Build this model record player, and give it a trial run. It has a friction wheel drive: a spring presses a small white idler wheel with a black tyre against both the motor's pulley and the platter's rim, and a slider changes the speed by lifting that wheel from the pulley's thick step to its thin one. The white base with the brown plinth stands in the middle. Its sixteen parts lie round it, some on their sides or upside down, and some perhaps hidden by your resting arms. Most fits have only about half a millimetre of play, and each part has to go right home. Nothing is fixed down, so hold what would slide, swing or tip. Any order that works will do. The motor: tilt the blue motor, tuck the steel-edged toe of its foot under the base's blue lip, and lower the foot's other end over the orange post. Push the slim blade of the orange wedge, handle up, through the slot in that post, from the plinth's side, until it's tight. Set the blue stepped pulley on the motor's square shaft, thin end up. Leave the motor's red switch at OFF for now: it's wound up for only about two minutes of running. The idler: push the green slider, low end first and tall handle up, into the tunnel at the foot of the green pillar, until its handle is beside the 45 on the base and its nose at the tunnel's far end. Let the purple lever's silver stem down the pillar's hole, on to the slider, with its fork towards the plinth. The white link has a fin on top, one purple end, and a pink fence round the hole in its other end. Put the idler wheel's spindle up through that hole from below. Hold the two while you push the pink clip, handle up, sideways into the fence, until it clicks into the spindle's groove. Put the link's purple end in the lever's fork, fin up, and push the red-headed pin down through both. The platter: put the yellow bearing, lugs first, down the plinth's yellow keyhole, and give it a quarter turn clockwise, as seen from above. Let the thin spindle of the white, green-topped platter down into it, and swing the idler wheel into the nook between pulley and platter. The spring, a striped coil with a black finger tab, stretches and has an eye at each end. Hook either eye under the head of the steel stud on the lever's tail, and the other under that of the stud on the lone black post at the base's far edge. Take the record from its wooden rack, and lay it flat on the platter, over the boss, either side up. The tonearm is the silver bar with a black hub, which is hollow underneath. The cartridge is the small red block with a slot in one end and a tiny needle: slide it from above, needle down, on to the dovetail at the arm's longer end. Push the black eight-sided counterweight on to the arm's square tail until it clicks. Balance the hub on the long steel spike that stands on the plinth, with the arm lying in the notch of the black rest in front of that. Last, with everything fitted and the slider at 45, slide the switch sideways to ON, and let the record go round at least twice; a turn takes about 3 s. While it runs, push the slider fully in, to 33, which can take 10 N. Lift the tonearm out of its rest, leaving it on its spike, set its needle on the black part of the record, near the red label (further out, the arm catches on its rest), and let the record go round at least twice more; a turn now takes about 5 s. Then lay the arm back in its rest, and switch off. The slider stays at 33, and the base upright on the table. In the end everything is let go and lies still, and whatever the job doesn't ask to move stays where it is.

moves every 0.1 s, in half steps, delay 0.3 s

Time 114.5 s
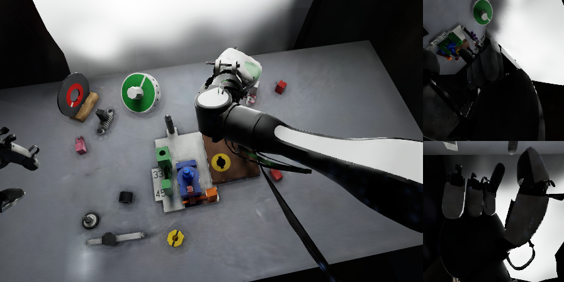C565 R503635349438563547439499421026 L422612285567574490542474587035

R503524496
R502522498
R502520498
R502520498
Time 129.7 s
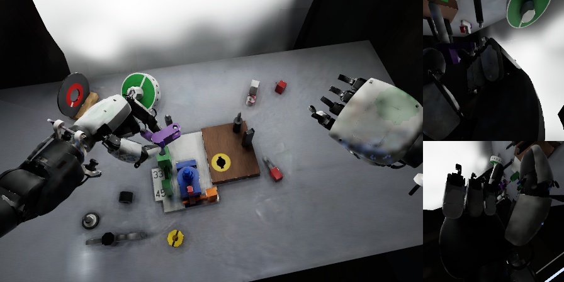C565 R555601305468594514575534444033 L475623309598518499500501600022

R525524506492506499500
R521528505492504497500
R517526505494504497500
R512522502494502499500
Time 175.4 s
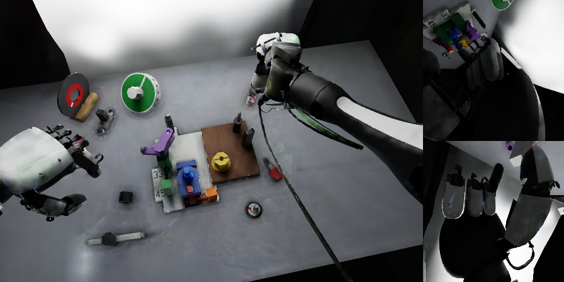C565 R534640360452586515469500405035 L444619285571568480544479587034

L456488499505498505500
L462490498503500505500
L464490501503500507500
L467490503505498505500
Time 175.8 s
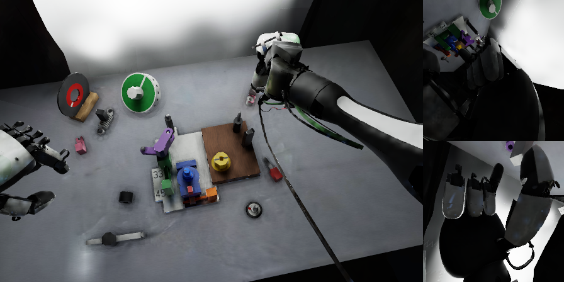C565 R534640360451586516469500405035 L432616285570570486541475588034

L473490502503498505500
L478494499
L480494499503500505500
L482492501
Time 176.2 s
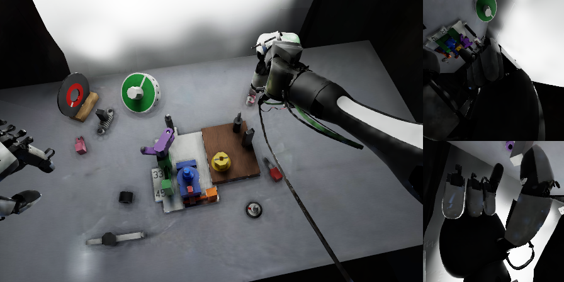C565 R534640360451586516469500405035 L427614285569571489541474587034

L482494499
L484494502
L488496502
L494496501
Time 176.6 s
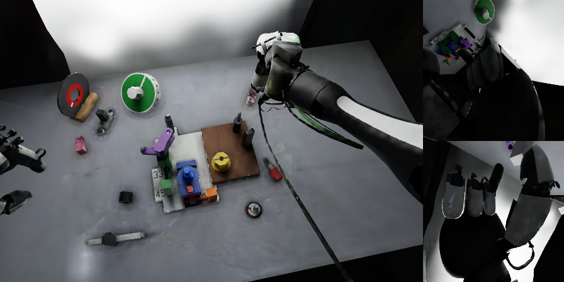C565 R534640360451586516469500405035 L424614285568573490542474587034

L498496502
hold
hold
R489510506
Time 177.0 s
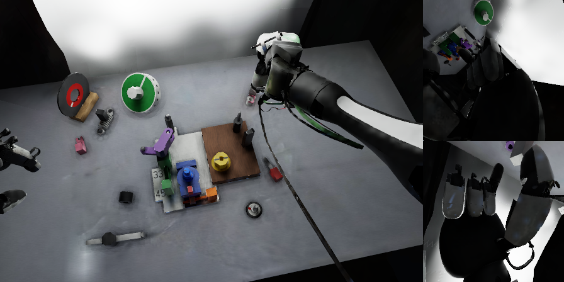C565 R534640360451586516469500405035 L422613285567574489542474587034

R478518513
R478522513
R475526502
R484526498
R495526495
R500522498
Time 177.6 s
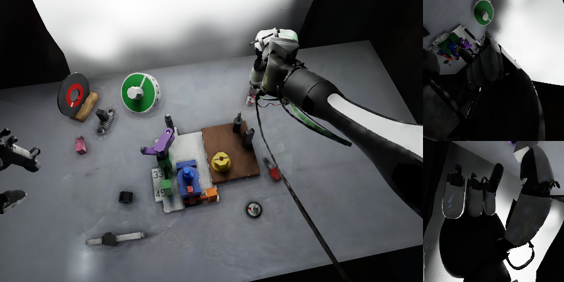C565 R532641363451585517468501405035 L422613285567573489542474587034

R500520498
R502520498
R502520498
R498516498
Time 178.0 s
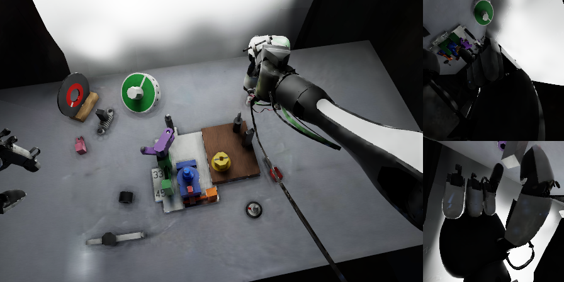C565 R530645363450585516469500405035 L422613285567573489542474587034

R498510498
R498506498
R500504498500502498463
R502504498500502498463
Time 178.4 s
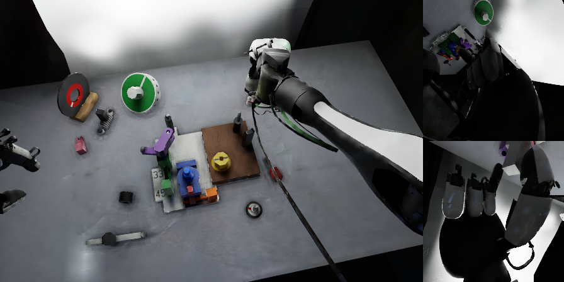C565 R531647363451585516468500405035 L422613285567573490542474587034

R500504498500500498478
R502504498500500500484
R503504496498500500484
R502504498498500500484
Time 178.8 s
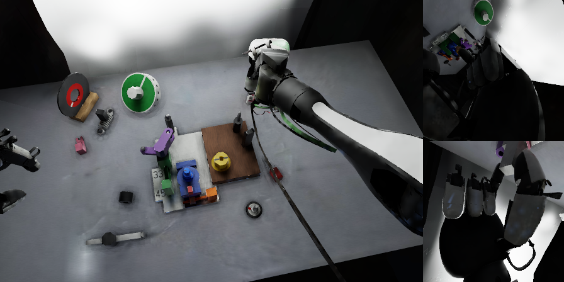C565 R530647363451585517468500405020 L422613285567573490542474587034

hold
hold
hold
hold
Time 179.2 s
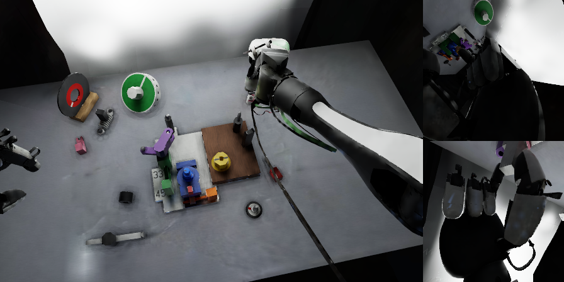C565 R530647363451585517469500405020 L422613285567573490542474587034

R500476498
R500450500
R498422500509492507490
R498404502520484513490
R509402493526478512490
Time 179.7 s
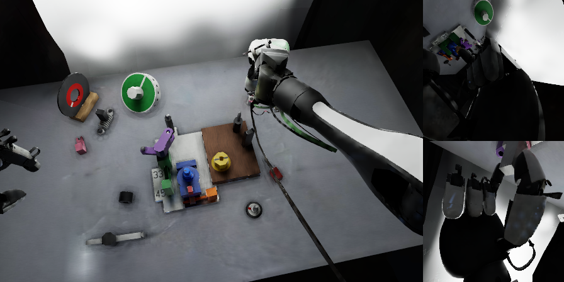C565 R530647362452587515469499405020 L422613285567573490542474587034

R515410482527476510490
R517422470527474508490
R512432463527472508490
R507442453525470506490
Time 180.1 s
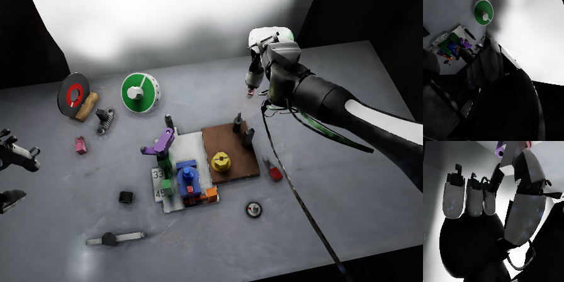C565 R528634359444581518480508402020 L422613285567573490542474587034

R506450448524470504490
R507460442522468501490
R507464442520468499490
R507470440518466499490
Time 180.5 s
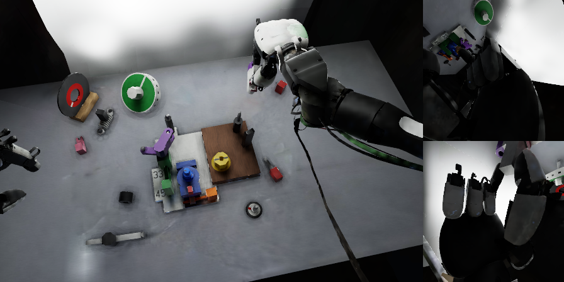C565 R527622352435573520498525403020 L422613285567573490542474587034

R507472440516466498490
R507478440513464494490
R505480440511464494490
R505482440509464493490
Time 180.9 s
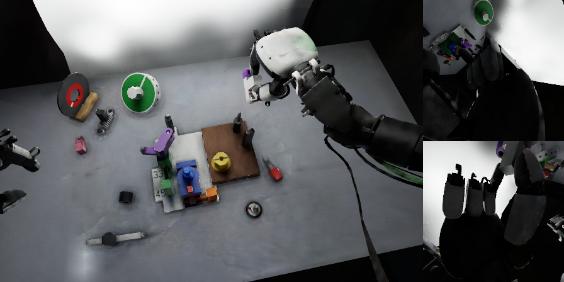C565 R525617342430569514516536408020 L422613285567573490542474587034

R505486440507466491490
R503488440506466489490
R499488439506466489490
R497492437504464486490
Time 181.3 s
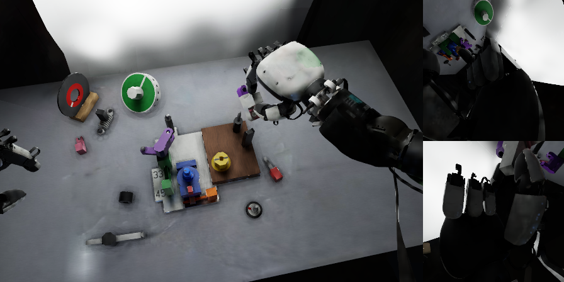C565 R523614328429570499540540418020 L422613285567573490542474587034

R497496437502466486490
R497500437501468482490
R494500436501470482490
R494496461504480488490
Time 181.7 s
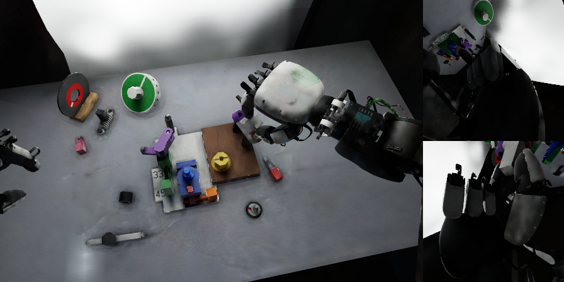C565 R522615313438576480564535432020 L422613285567573490542474587034

R492502460502482490490
R488510448498480486490
R489510456500482486490
R487518455500482486490
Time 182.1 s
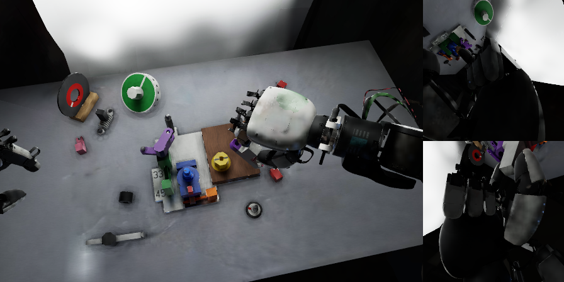C565 R521617301451581468579526445020 L422613285567573490542474587034

R489528456496482485490
R490532460496482483490
R489518476499488492490
R492518489501492494490
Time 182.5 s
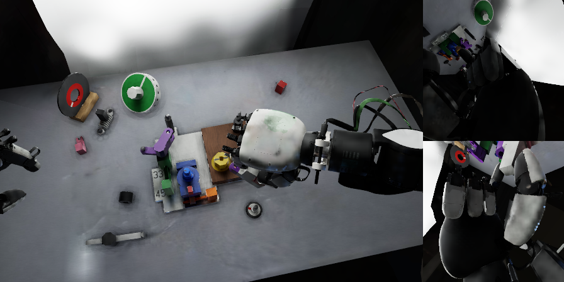C565 R521620292462584461586517452020 L422613285567573490542474587034

R493524491497496493490
R495526493499496492490
R495522495499496494490
R494516497499496496490
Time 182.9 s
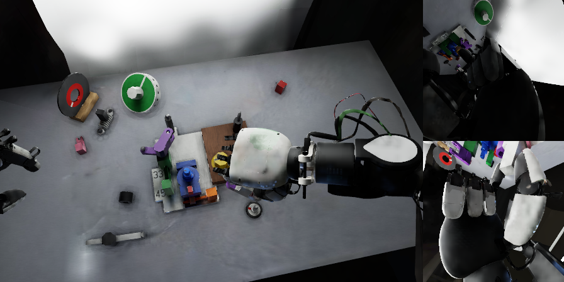C565 R519626286473585455591508460020 L422613285567573490542474587034

R494512499499498496490
R496510499
R496510501500498498490
R496510499498498498490
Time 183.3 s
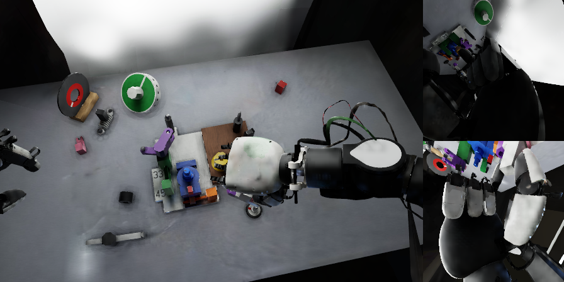C565 R519631284479586453593503462020 L422613285567573490542474587034

R496508501501498496490
R496502501
R495496503
R495494505
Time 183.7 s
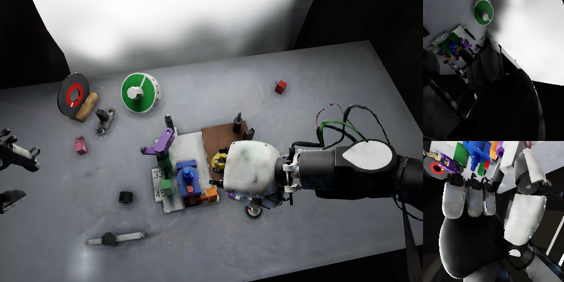C565 R519634284482586452593500464020 L422613285567573490542474587034

R497494506
R497494506
R495494505
R497494504
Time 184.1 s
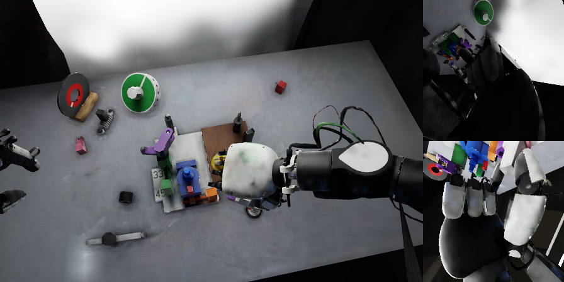C565 R519635283483586452593499464020 L422613285567573490542474587034

R499496504
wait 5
R502506500498498502490
R504512499
R507516497494498501490
R505512493494498499490
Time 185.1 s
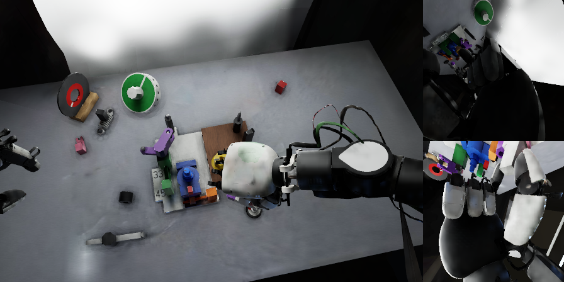C565 R519634284483586452593499464020 L422613285567573490542474587034

R503506496
hold
hold
hold
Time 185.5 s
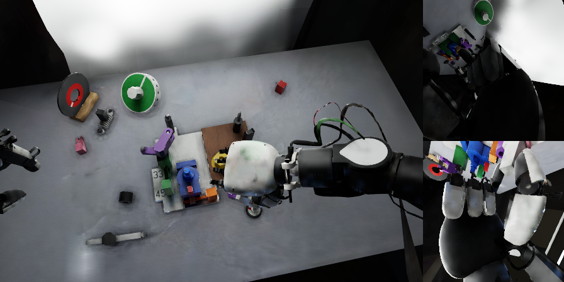C565 R520636285482585451594500465020 L422613285567573490542474587034

R499502496
R501504494
R503506492
R503504492
R503502494
hold
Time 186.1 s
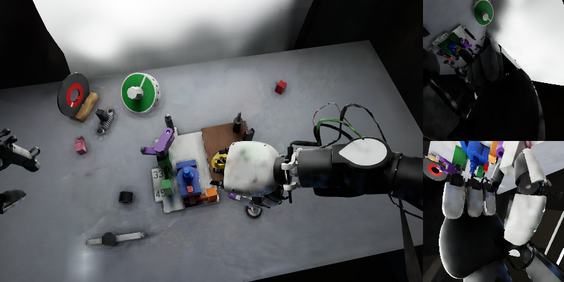C565 R520636285483586451594499465020 L422613285567573490542474587034

hold
hold
R500504500
R500506502
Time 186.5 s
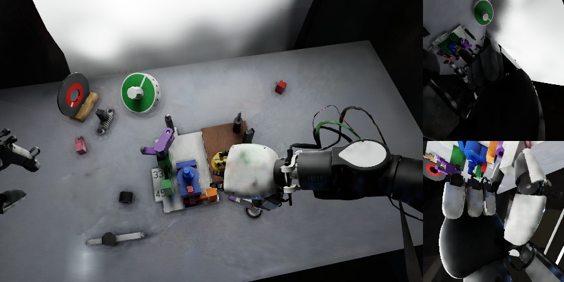C565 R520637284483585451594499466020 L422613285567573490542474587034

R500506502
R500508500
R500510500
R500512500
R502514500
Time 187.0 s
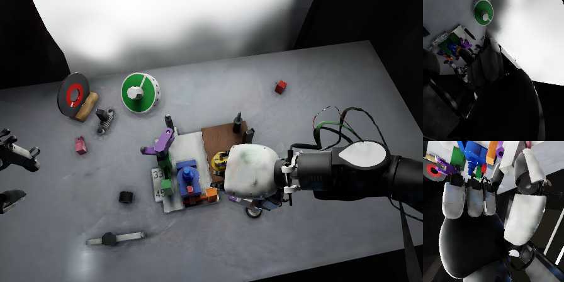C565 R520637284483585451594499466020 L422613285567573490542474587034

R502516500
R500514498
R500514498
R498516498
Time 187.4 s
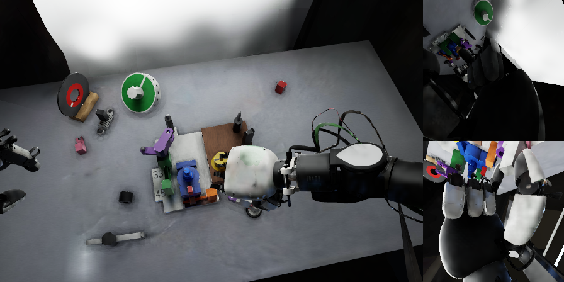C565 R520639284483586451594499465020 L422613285567573490542474587034

R500514498
R500514498
R498512500
R498512500
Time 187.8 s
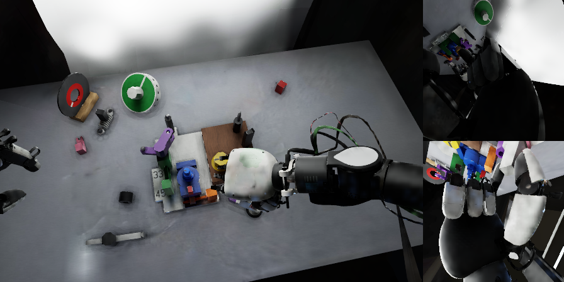C565 R520642284483586451594499465020 L422613285567573490542474587034

R498510498
R500508498
R500500500
R500500500
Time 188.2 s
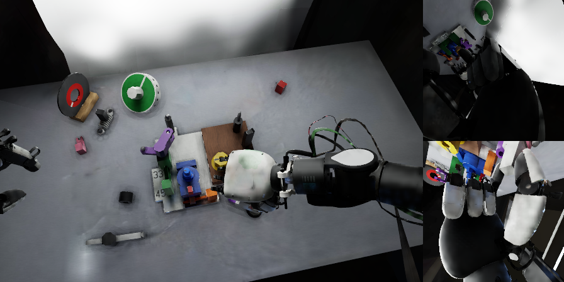C565 R520644284482585451594499465020 L422613285567573490542474587034

hold
hold
R500502500
R500506500
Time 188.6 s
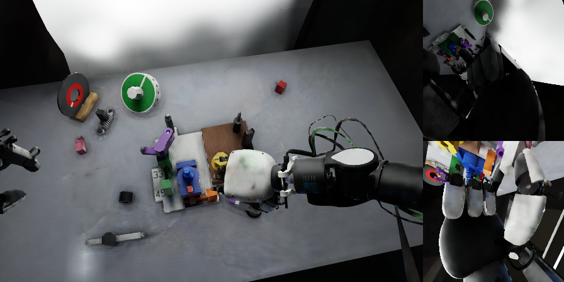C565 R520644284482585450594499465020 L422613285567573490542474587034

R500504500
R500504500
R500504498
R500504498
R500504498
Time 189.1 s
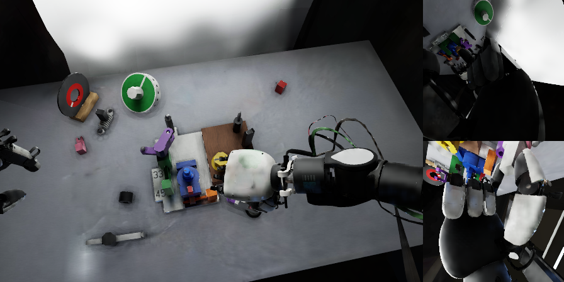C565 R520644284482585450594500465020 L422613285567573490542474587034

R500504498
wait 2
L500512512510504514500
L502526525516508525500
L508530529518508527500
L511534532518510527500
L512536530516510527500
L511536532516510527500
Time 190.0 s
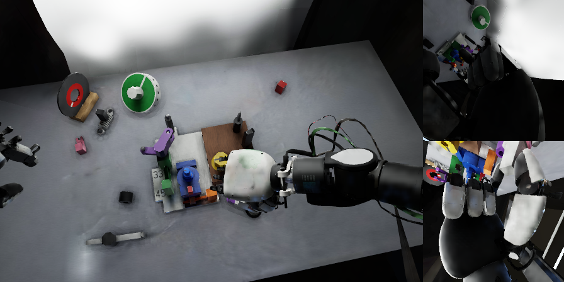C565 R520644284482585450594500465020 L419615288555583495548473583034

L507536531516510529496
L507538531516510529500
L507538531516508527500
L508540529516510529500
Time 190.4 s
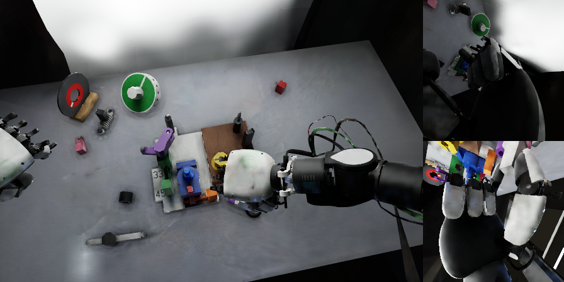C565 R520644284482585450594500465020 L420621295535593503560475576034

L510540530516510529500
L508540529516510529500
L508542529516510529500
L506544527516510529500
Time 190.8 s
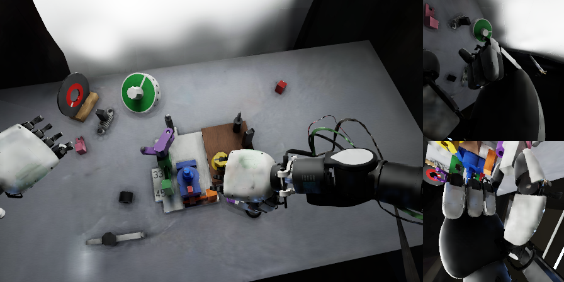C565 R520644284482585450594500465020 L419627301514598514571480568034

L508546528514510528500
L508546528514510528500
L506548527516510529500
L506548527516510529500
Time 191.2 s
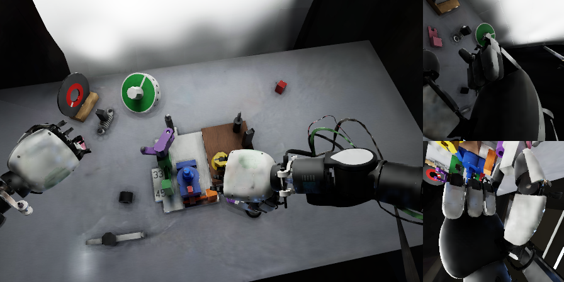C565 R519644284482585450594500465020 L419632308493596528579488561034

L508536513507506517500
L508532513506504513500
L504528517509506518500
L499528518509506520500
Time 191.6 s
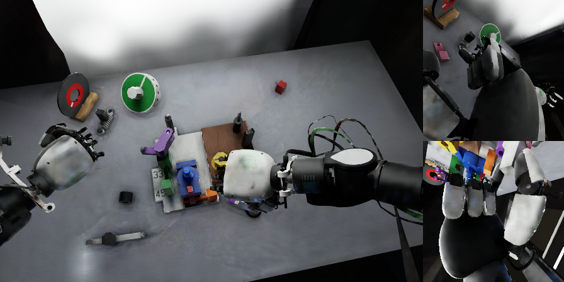C565 R519644284482585450594500465020 L420639313476589540584498554034

L501522508504502511500
L503520505503502509500
L503518507505504509500
L501518508504504511500
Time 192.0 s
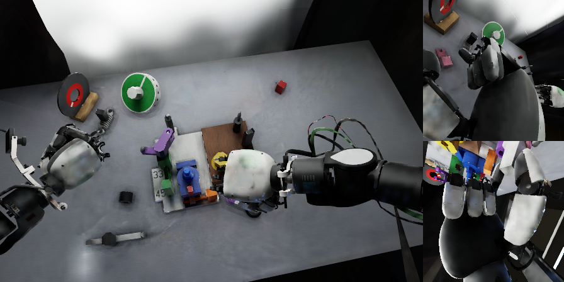C565 R519644284482585450594500465020 L419642317468583546585504552034

L501520508504504511500
L503520509504504511500
L501518506505502509500
L502514502
